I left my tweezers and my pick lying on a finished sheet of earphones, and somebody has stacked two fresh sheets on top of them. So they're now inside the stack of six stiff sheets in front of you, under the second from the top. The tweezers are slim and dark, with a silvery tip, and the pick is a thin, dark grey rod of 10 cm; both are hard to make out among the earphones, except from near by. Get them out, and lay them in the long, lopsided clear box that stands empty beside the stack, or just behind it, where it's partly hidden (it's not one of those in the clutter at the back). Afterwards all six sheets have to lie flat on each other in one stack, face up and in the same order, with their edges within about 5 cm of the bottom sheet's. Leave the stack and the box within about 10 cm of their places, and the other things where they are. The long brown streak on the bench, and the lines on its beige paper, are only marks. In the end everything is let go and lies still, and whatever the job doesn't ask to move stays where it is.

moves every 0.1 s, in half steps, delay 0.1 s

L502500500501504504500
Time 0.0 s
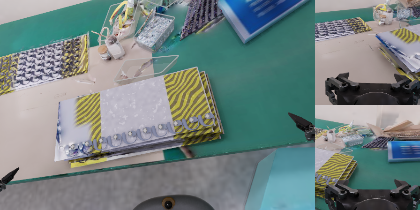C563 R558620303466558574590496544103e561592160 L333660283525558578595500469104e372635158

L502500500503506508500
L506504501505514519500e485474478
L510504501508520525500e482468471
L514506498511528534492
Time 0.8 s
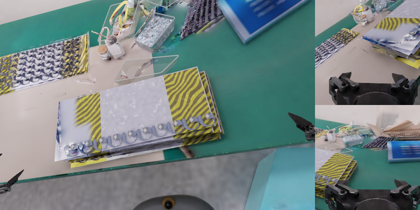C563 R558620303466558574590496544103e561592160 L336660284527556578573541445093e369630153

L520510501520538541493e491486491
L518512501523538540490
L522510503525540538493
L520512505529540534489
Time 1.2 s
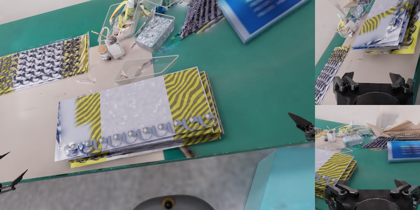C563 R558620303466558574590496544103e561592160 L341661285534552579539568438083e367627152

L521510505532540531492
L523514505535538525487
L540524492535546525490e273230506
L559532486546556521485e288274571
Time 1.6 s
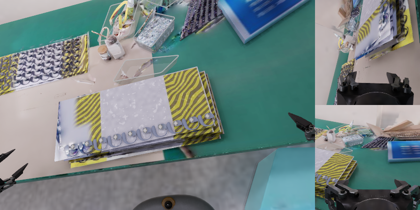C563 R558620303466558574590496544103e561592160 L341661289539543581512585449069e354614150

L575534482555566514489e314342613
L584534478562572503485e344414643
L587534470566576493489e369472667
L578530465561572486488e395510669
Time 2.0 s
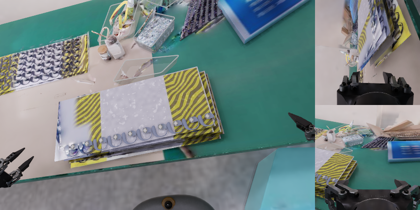C563 R558620303466558574590496544103e561592160 L347664292552529580495595469052e333597158

L564524461553566481492e424538663
L540520461539554483493e448538636
L516516470526538488500e467532604
L493512489511516495500e486516555
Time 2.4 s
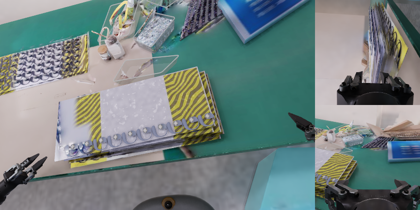C563 R558620303466558574590496544103e561592160 L358667288576502565499600497041e323601178

L490508501
hold
hold
hold
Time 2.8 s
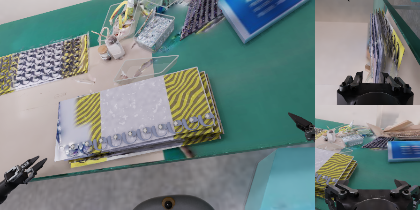C563 R558620303466558574590496544103e561592160 L357668288579500562500600500040e321603184

L507500507
L516500512
L533498525e491494519
L544498533e488494525
L550498533
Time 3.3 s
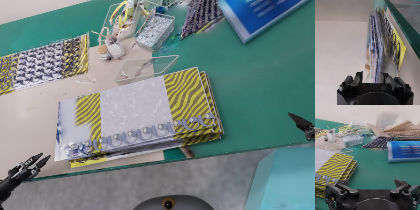C563 R558620303466558574590496544103e561592160 L361668291578500562500600500040e321603186

L550498533
L546496533e497506520
L544494531e492500525
L533496523
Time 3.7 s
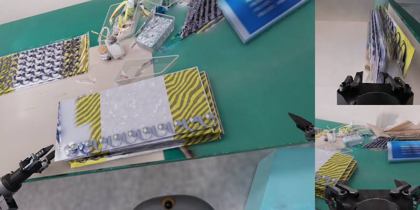C563 R558620303466558574590496544103e561592160 L370668298579500562500600500040e320604189

L524496516
L511498508500500498460
L506498501500500498460e489486519
L502498500500500498472e489482519
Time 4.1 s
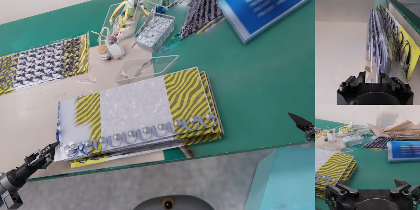C563 R558620303466558574590496544103e561592160 L373668301579500562500600500026e320604191

L502496502500502500477
L502496502500500500477
L500496502500500498477
hold
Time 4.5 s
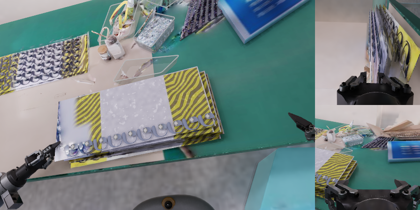C563 R558620303466558574590496544103e561592160 L374669301579501561500600500023e318603193

hold
L502496502
L502496500
L500496500
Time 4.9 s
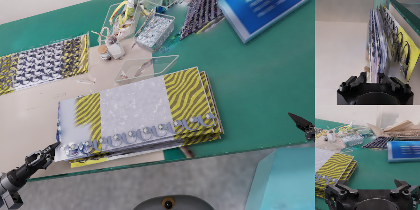C563 R558620303466558574590496544103e561592160 L374669301579500561500600500023e318603193

hold
hold
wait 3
R488504496500498500500 L502490500500500502490
R477508493500494500500 L502482500499500504490
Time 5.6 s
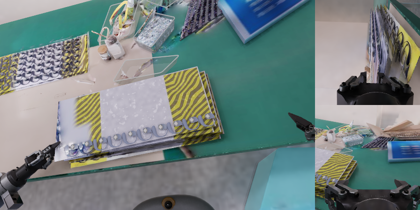C563 R558620303466558574590496544103e561592159 L374668301579500561500600500023e318601193

R454518485500488502493e496462483 L504464501499500508490
R435526477500484502493e495452479 L508452499498500512490
R410542467498480502487 L514430498498502516490e464360541
R390544464500474502491 L521418495497502518490e468314582
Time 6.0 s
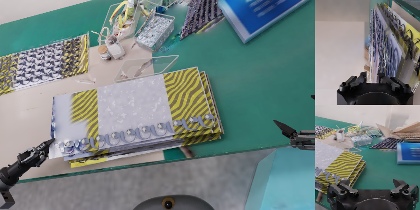C563 R548624300459557571586496552096e560587157 L373659302578505562494600499023e314586197

R376546462499472504485 L531404494497504522490
R372548462499472504489 L538398491495504523490
R370548465499474504482e502486498 L544396492493504523490e567280611
R367546467499476504488e511488506 L546396490493502523490e586308565
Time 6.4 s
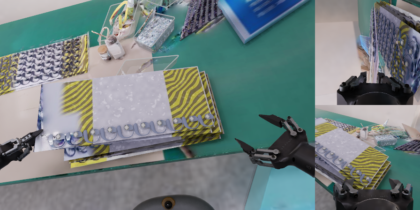C563 R524633293446556563575498567080e558586155 L377638303576518562478598498023e315544215

R365546469499476504481 L551398493495502523490
R365546471501478504487 L553396495497502524490
R366544479501480504479 L555398498497502524490
R363540481501482504485 L559400500497502524490
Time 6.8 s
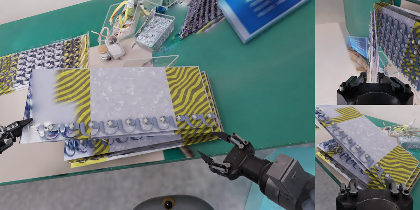C563 R498644288436555554564498577058e562585159 L386616303572533561462592494023e336510220

R363538486501484504481 L563404501497502524490
R362538490499486504487 L566404503496504526490e635420414
R367534499499490504487 L564414503497504524490e622446408
R372528506501494504492 L558422504499502522490
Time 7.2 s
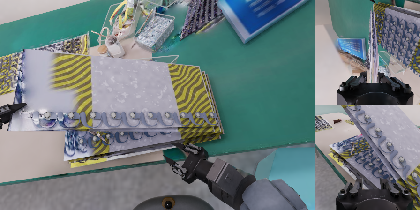C563 R472653286431554548557499582037e572593174 L398596305565547560447585491023e363490208

R392520509502496502495 L546438503500502516490
R409516511 L538450503500502514490e546498434
R439508514 L523466505499500510490e503510440
R460504510500502502500 L518474505501502508490
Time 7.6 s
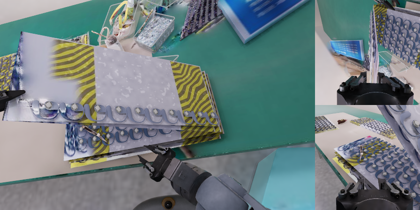C563 R452658287430553547555499583031e572611190 L407585305560554559439578490023e380486195

R483502506e497518520 L505488505
R492500501e508500517 L497494504e490506488
L495498503e483506492
L495498503
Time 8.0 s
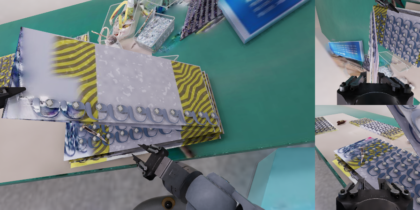C563 R448658288430553547556500583031e571616193 L409583305559556558437577491023e379487190

L495498503
L495498503
L495498503
L495498503
L497500504
L498500502
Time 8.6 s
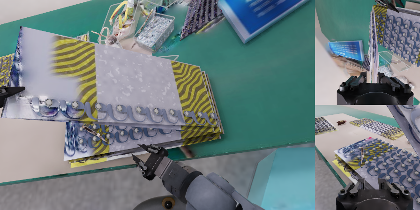C563 R448658288430553548556500583031e570617194 L409583305559556558437577491023e379487190

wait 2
R489502505 L506494501
R479502509 L512488502499500504490
R453506518499500496500 L526472504499500508490e507508465
R434510525497500493500e451584576 L538462505498500512490e508512455
R412506536495500493500e498540710 L546456505500502512490
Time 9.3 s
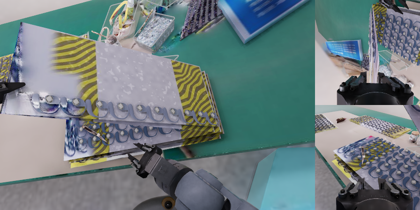C563 R442660291431556547556500583031e566624202 L412579306556559558434574489023e381487187

R401512540495500491500 L546456505500502512490
R402524547497498481500e465480802 L534468503501502510490e509506477
R398528548495498481500e418478765 L522478503501502508490e471512480
R408522552497498481500e402478706 L512490502
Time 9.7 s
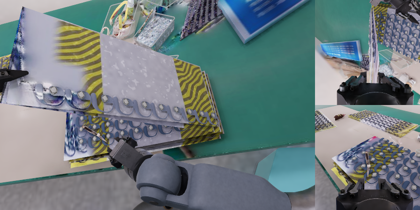C563 R423663297435562544558503582031e560629243 L419572307552563558428569490023e386488181

R423516548498498486500 L506496501
R449512531497500492500 Le450512495
R467508522497500493500e458482557 Le432518492
R484506510e480480538
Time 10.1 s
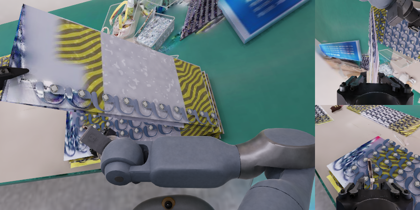C563 R409666304440569541557500582031e545626270 L420571307551564558427568490023e380490180

R495498507
hold
hold
hold
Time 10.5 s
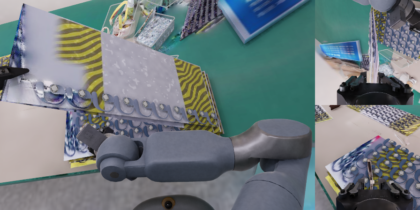C563 R408667305441570541557500582031e542624274 L420571307552563558427568490023e377491179

hold
hold
hold
hold
